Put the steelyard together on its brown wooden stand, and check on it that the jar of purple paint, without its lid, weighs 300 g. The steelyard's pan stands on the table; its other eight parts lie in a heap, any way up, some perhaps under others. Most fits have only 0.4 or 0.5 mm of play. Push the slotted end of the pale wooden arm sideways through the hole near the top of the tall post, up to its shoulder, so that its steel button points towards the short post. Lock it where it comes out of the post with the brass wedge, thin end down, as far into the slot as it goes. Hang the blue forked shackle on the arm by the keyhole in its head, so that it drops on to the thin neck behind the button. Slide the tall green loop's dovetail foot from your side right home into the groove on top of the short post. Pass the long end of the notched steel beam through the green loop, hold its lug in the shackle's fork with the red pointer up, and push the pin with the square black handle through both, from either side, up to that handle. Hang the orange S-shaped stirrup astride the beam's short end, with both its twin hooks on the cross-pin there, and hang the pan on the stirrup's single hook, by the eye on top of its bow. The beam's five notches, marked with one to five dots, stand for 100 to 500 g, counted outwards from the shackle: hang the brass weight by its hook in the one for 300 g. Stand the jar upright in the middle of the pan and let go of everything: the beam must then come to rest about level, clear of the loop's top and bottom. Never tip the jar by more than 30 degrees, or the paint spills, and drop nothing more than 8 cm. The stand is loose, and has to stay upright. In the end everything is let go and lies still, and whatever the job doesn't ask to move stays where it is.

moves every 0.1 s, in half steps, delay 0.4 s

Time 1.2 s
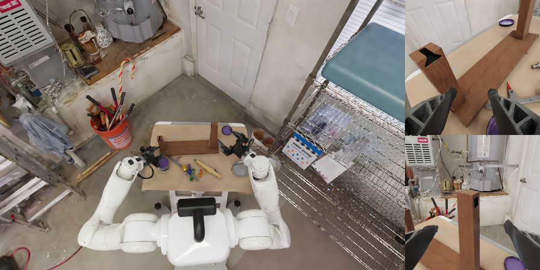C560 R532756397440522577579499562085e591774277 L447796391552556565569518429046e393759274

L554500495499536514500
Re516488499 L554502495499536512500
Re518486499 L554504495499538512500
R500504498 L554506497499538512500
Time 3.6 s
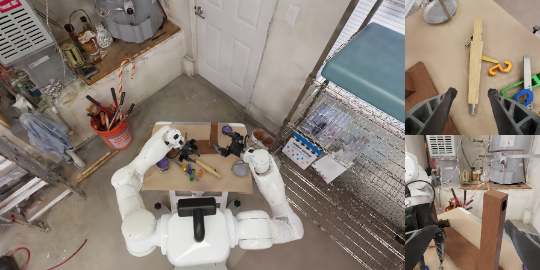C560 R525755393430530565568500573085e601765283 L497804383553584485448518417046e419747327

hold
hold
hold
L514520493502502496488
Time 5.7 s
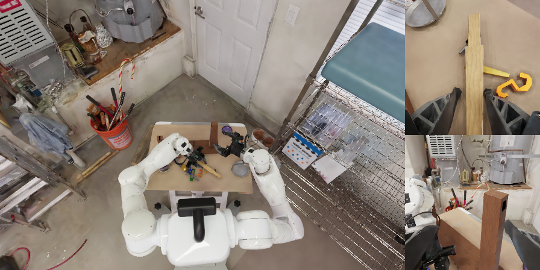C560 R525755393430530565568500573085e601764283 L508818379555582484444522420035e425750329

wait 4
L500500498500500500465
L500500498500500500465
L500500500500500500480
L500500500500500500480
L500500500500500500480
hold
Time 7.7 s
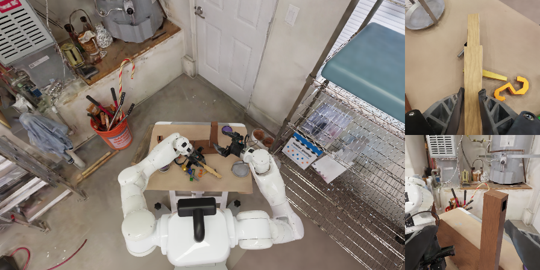C560 R525755393430530565568500573085e601764283 L508816378555582483443521420021e425749329

L500486504
L500494502
L500496502
L500496502
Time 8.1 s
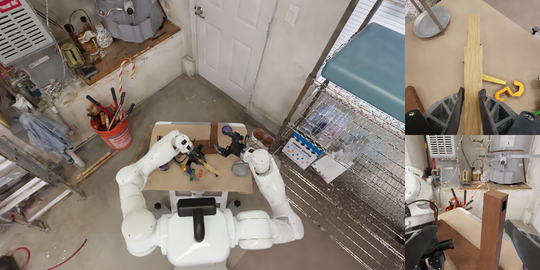C560 R525755393430530565568500573085e601764283 L508809378555582483443522420021e423747329

hold
hold
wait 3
R530500501 L492486506510494498490
R560500503 L483472513520490495490
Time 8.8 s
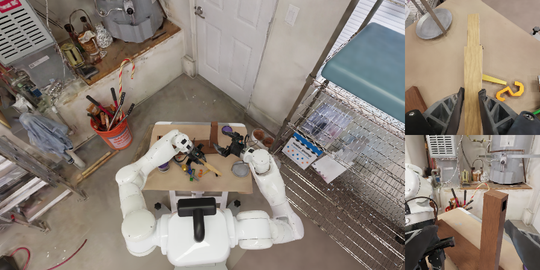C560 R525755393430530565568500573085e602764283 L508808378555582483444522420021e422746329

R572502507 L483470511522492493490
R540504506 L481468511524490493490
R514502503 L477460515530486493490
L475454517532486492490
L477454513532488492490
L475456515532486492490
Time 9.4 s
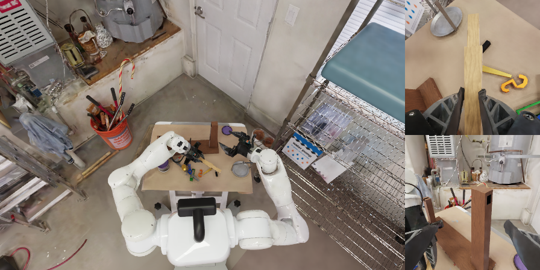C560 R535755393430530565568500574085e605761280 L505803382559581498450535421021e415746325

L475456515532486492490
L475458515532486492490
L475456515532486492490
L475456513532486492490
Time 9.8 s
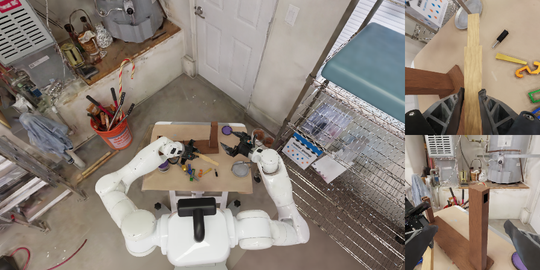C560 R535755394430530565568500573085e605761280 L499793386562575524461555426021e404744317

L475456515532486492490
L475458515532486492490
L473458515532486492490
L473458515532486492490
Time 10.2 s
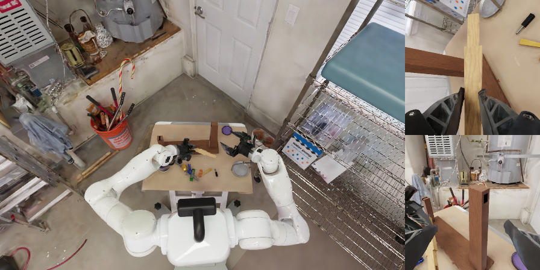C560 R535755394430530565568500573085e605761280 L494783391562562548473574439021e396743308

L475460517532486492490
L475460515530486491490
L473460515530486491490
L473458517532486494490
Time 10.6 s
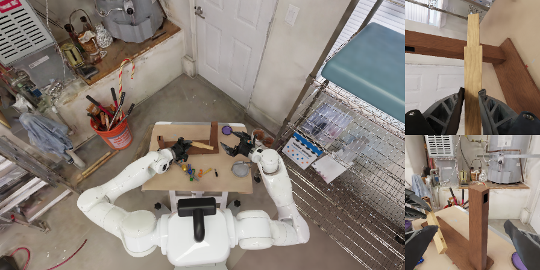C560 R535755394430530565568500573085e605761280 L488773395559544568484589457021e391742301

L473460517530486493490
L486478509518492495490
L491484514514492497490e508520496
L491480522516490495490
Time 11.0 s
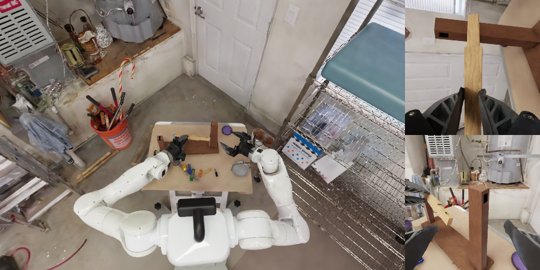C560 R535755394430530565568500573085e605761280 L482763399553522582493597478021e389743296

L491480522516492495490
L493488514512494497490
L499496514506498498490
L505502514
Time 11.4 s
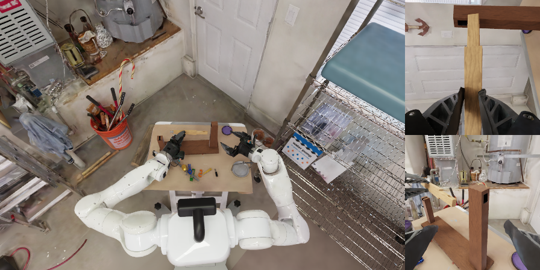C560 R535755394430530565568500573085e605761280 L479757402547508588497600493021e390745295

L505502516
L507500516
L507500514
L507500514502498500490
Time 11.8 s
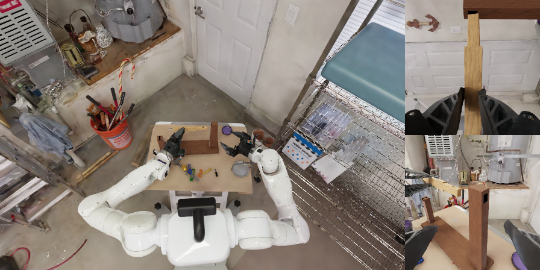C560 R535755394430530565568500573085e605761280 L478755405545500590500600500021e391748296

L508500510
L504502504
hold
hold
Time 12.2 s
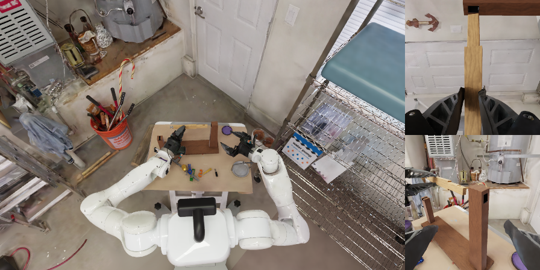C560 R535755394430530565568500573085e605761280 L479754408544500590500600500021e393749298

hold
L506502502
L514504501
L516502501
L514502501
L514500501502500498490
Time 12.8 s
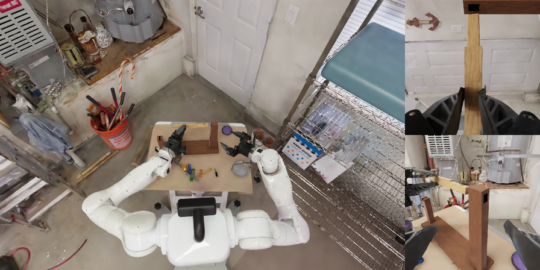C560 R535755394430530565568500573085e605761280 L480754409544499590500600501021e394749299

L514502501
L508504500
L502504500
hold
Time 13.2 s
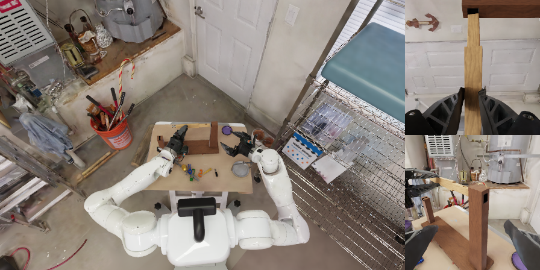C560 R535755394430530565568500573085e605761280 L482754409544499590500600501021e395751300

hold
L502502498
L504502496
L506502498
L508500498
L508500498
L510500498
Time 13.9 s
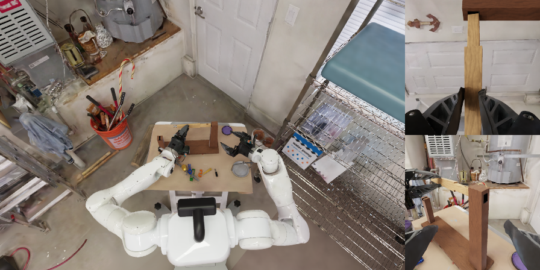C560 R535755394430530565568500573085e605761280 L484755409544498590501600502021e396751301

L510500498
L508500498
L508500496
L508500496
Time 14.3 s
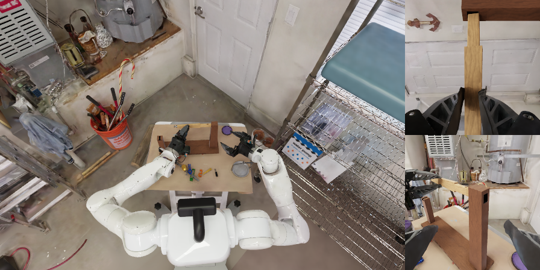C560 R535755394430530565568500573085e605761280 L484755409543498590501600502021e397752301

L508500496
L508500496
L508500496
L508500496
L508500494496504500490
L508498492494504500490
L506500492
L506502494
L506502496
L506504500502502500490
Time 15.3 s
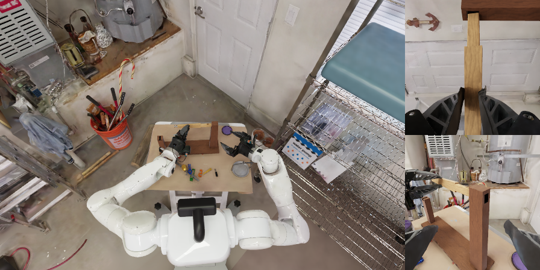C560 R535755394430530565568500573085e605761280 L484755409543499590501600500021e397752302

L506502502504502500490
L506500502504502500490
L506498498504502500490
L506496496504502500490
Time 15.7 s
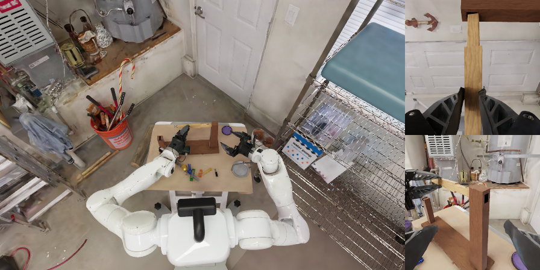C560 R535755394430530565568500573085e605761280 L484755409543500590500600500021e396752302

L506496494
L506494492
L506498492498502498490
L506502494494502498490
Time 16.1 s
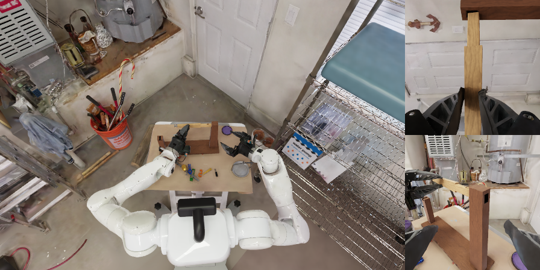C560 R535755394430530565568500573085e605761280 L484755410543497590500600503021e397752302

L504502496
L504500496
L504500496
L504500496
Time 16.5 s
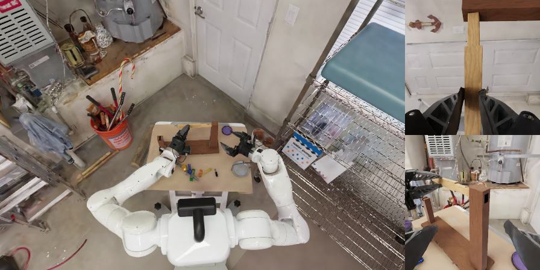C560 R535755394430530565568500573085e605761280 L485755409544497590501600503021e397752302

L504500496
L504500496
L504500498
L504500498
L504500502504500500490
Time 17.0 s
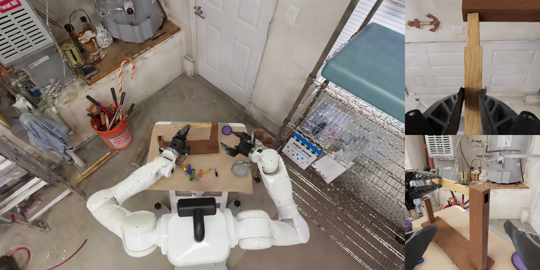C560 R535755394430530565568500573085e605761280 L485755409544498590501600501021e397752302

L504498504508500500490
L504502504506500500490
L502506500
L502508496
L502508494496500500490
L502504492492500500490
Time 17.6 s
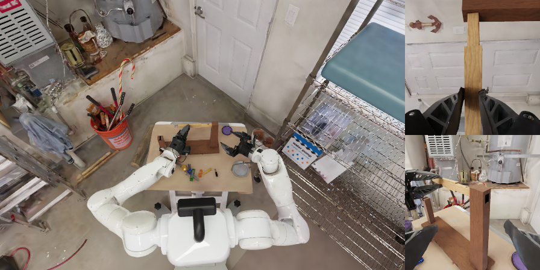C560 R535755394430530565568500573085e605761280 L485755410544496590500600504021e397752302

L502500492490502500490
L502494496492502500490
L502490500494500500490
L502490502
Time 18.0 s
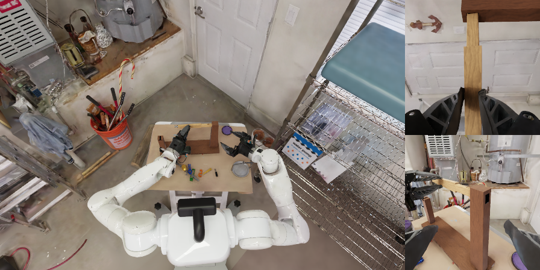C560 R535755394430530565568500573085e605761280 L485755409544497590501600503021e397752302

L502490506502500500490
L502494504508500500490
L500498504510500500490
L500500502506500498490
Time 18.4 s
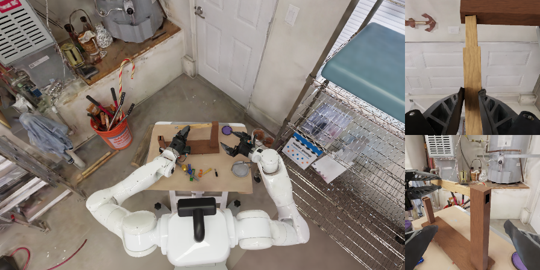C560 R535755394430530565568500573085e605761280 L485755408544503590500600497021e396751302

hold
hold
hold
hold
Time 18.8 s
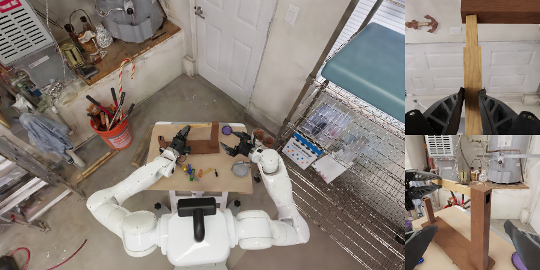C560 R535755394430530565568500573085e605761280 L486755409544500590500600500020e397752302

hold
hold
hold
L498498502502502504490
L494496502502504506490
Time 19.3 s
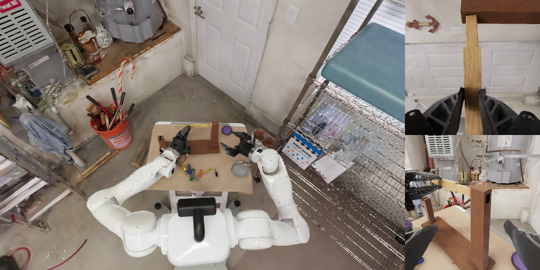C560 R535755394430530565568500573085e605761280 L486755409544499590500600501020e397752302

L494498502
L496500502
L496500502
L496500502
L496500502
L496500502
